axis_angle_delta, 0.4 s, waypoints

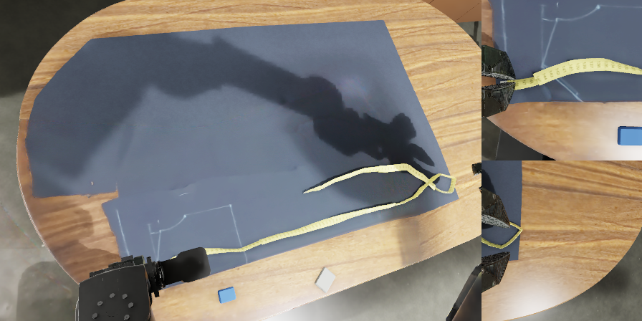R 310 -730 102, 13 -41 -90, -98 -20 -5, 33. L 143 140 19, 1 -15 -99, -98 -18 2, 3. Camera 146 195 848, 27 -32 -91, -10 -95 31

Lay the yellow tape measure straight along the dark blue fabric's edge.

right rotation: 0.44 0.33 -0.83 0.1; gripper: 3.4
left position: 0.7 0.6 0.0; rotation: -1.00 -0.01 -0.10 0.1; gripper: 2.0
